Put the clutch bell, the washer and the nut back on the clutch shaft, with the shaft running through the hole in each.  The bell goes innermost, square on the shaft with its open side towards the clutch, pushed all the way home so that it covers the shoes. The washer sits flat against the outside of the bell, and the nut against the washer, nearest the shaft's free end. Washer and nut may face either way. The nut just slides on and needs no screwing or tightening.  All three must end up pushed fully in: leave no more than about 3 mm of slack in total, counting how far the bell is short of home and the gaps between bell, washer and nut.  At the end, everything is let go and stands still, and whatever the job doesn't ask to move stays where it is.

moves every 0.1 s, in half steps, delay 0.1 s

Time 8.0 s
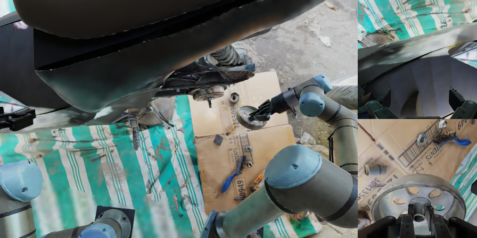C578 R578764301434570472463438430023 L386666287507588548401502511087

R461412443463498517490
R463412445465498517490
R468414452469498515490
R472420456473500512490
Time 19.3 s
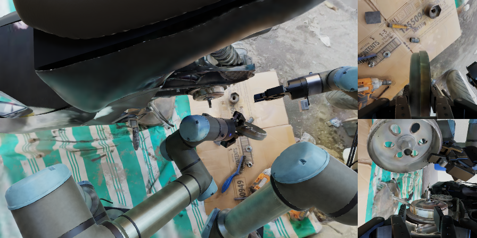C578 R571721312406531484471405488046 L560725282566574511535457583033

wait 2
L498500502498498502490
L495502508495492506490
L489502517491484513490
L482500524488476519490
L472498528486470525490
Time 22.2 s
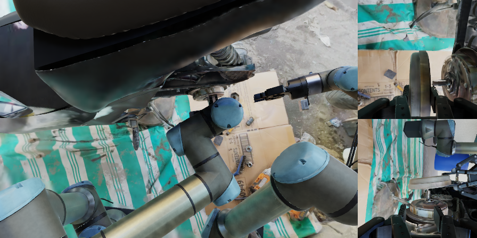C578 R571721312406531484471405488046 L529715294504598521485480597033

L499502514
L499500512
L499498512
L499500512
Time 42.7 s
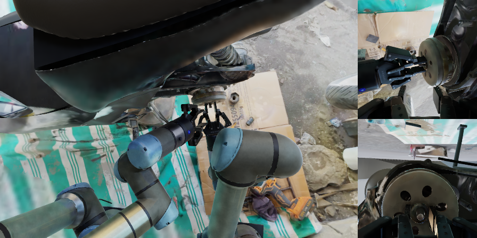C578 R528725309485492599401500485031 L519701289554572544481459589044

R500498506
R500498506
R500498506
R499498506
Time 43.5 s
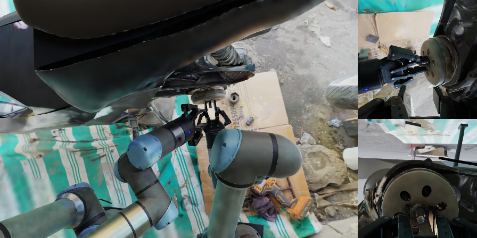C578 R528725310485492599401500485031 L519701289554572544481459589044

hold
R500500502500500500516
R500500502500500500516
R500500502500500500516
R500500500498500500508
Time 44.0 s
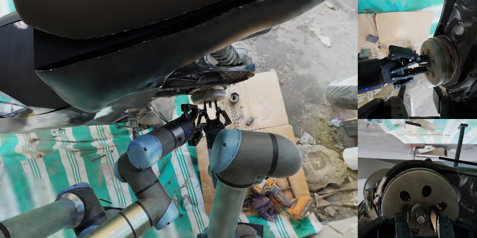C578 R528725311485492599401500485043 L519701289554572544481459589044

hold
hold
R513518485490508503500
R540562445462526505500
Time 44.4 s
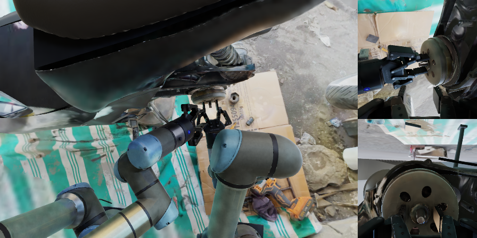C578 R528725310486493599401500486046 L519701289554572544481459589044

R564602396440540503500
R559592393444536499500
R533548439472518496500
R509510483492506499500
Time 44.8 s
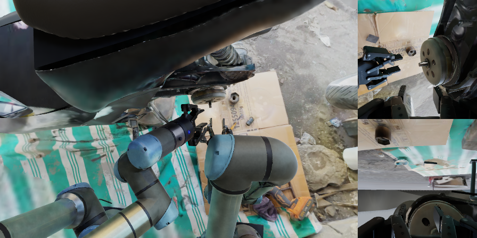C578 R538740295506523597400498507046 L519701289554572544481459589044

hold
hold
hold
hold
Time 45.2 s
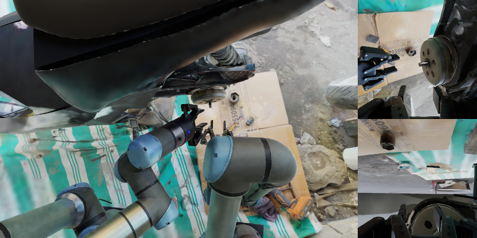C578 R538741294508525596400498508046 L519701289554572544481459589044

R502500502
R506506503498500494500
R515514507491500489500
R525524510484500481500
R535530511480500478500
R541538511478498474500
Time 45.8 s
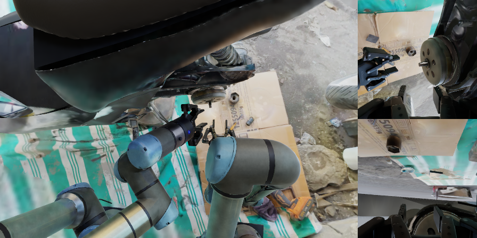C578 R541744295510531595401507508046 L519701289554572544481459589044

R549544508473498470500
R555550508469496466500
R560554503465494465500
R564558497461492465500
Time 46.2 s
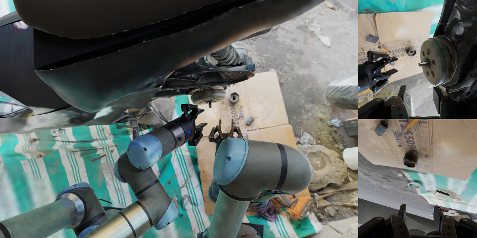C578 R550752297515545588404527503046 L519701289554572544481459589044

R567560490457488465500
R569562482455486466500
R568562476453482468500
R565564466451478470500
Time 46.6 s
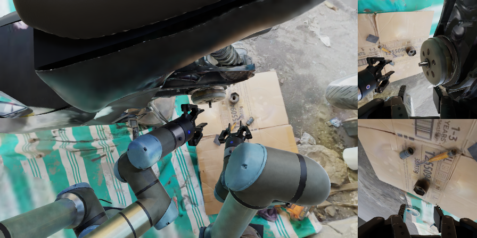C578 R563763295521563574413546485046 L519701289554572544481459589044

R565562459450476472500
R562560451450472476500
R558556443450472482500
R551552438453468486500
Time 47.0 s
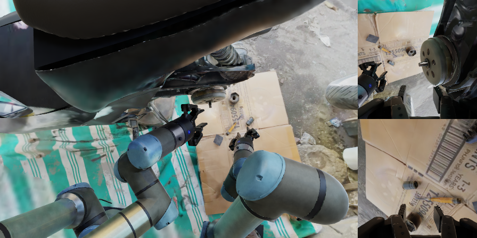C578 R575775287523581555426551456046 L519701289554572544481459589044

R543548432453468490500
R536544431455466494500
R530538427458466499500
R524532428462466503500
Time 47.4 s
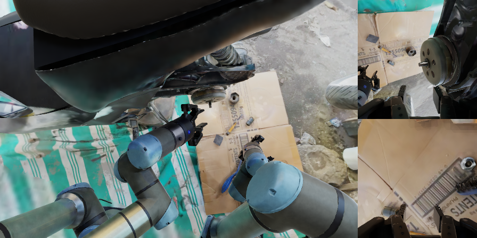C578 R582784275519593533441537428046 L519701289554572544481459589044

R516526428464468505500
R511522433468468507500
R507518437473470508500
R503514444477474510500
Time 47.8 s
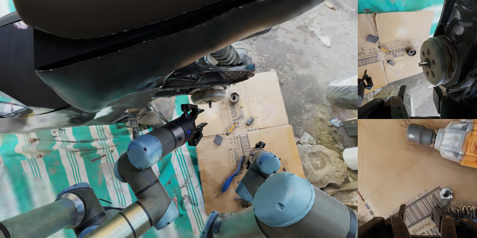C578 R585789262510598514457517411046 L519701289554572544481459589044

R498510448481478512500
R496508456485480509500
R497506464489484509500
R498504474491488507500
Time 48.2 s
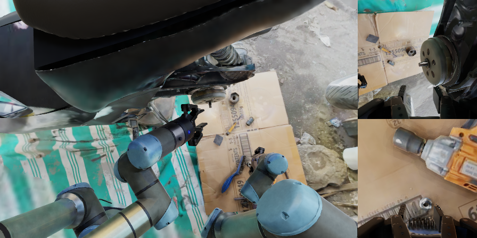C578 R585791253503600503470504405046 L519701289554572544481459589044

R499500484494494504500
R500500494
hold
hold
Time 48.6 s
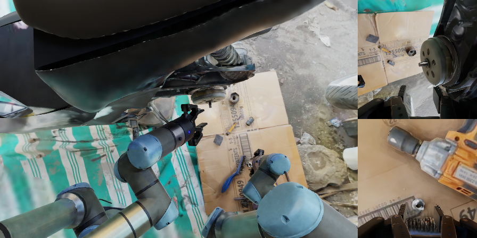C578 R585791250500600500474500404046 L519701289554572544481459589044

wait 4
R500512500502500498486
R500524502504502496486
R500524502504502496488
R500524502
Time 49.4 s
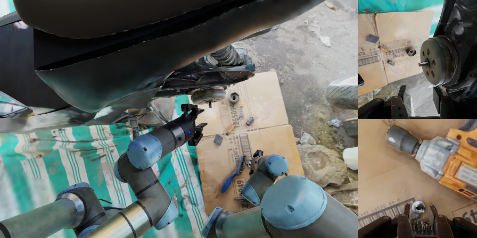C578 R585793250502600502473502404032 L519701289554572544481459589044

R500526502
R500530500
R500516502
R500506502
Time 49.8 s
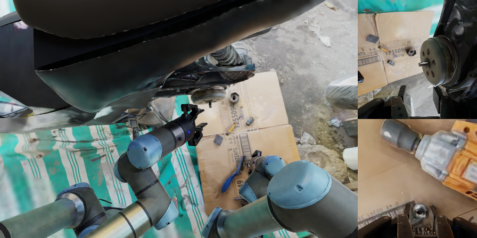C578 R585798250502600502473503404032 L519701289554572544481459589044

R500500502500500500468
R500500502500500500468
R500500500500500500470
R500500500500500500479
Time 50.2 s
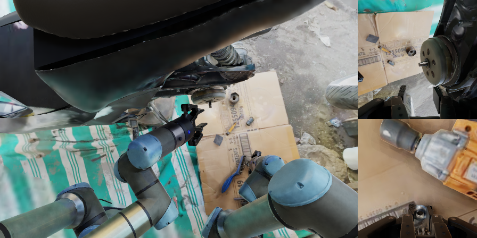C578 R585798250502600502473503404021 L519701289554572544481459589044

R500500500500500500479
R500494498500500500479
R500496500
hold
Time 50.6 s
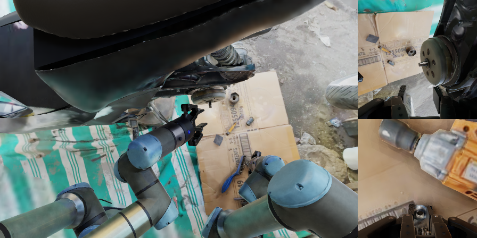C578 R585798250502600502473503404021 L519701289554572544481459589044

hold
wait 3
R500488500
R500476500
R500468500
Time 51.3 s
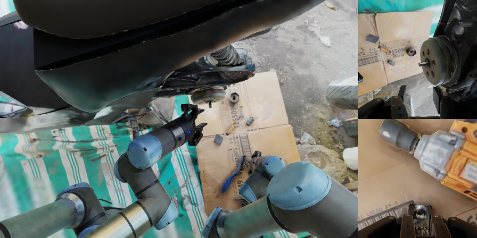C578 R585797250502600502473503404021 L519701289554572544481459589044

R500468500
R500468500
R500466500
R500468502
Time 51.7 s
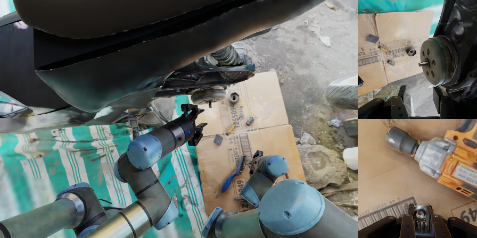C578 R585791250502600502473502404021 L519701289554572544481459589044

R500474502
R500486500
R500494500
hold
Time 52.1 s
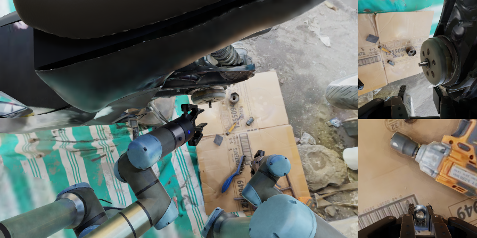C578 R585786250502600502473503404021 L519701289554572544481459589044

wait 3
R502500502
R503500510504504498490
R504500520508508495490
R500498530511514493490
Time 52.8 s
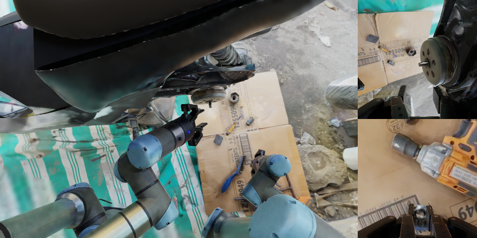C578 R585786251503600503471504404021 L519701289554572544481459589044

R499496538513518493490
R500492546517522491490
R501490556521526490490
R495486563527528492490
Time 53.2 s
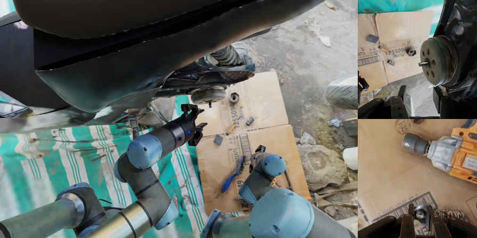C578 R586785259510599512461515409021 L519701289554572544481459589044

R489482567532530493490
R484478570536532495490
R476474572538534499490
R472468573540534503490
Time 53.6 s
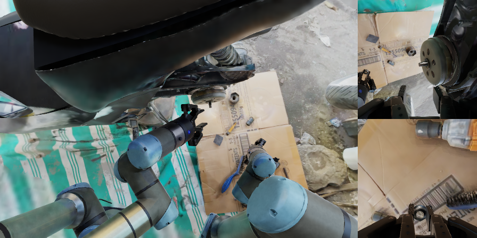C578 R584781272518594530445535424021 L519701289554572544481459589044

R464462571545534506490
R457456568547534510490
R449452564549532516490
R443448559550530520490
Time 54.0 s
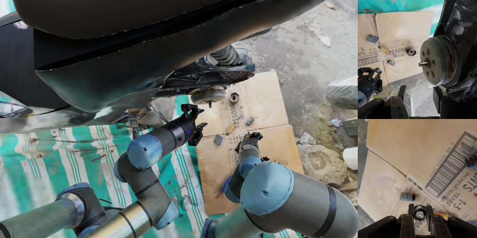C578 R577774285523583551429551451021 L519701289554572544481459589044

R436446551550526524490
R433444542550524528490
R432442532549522532490
R430442524547518534490
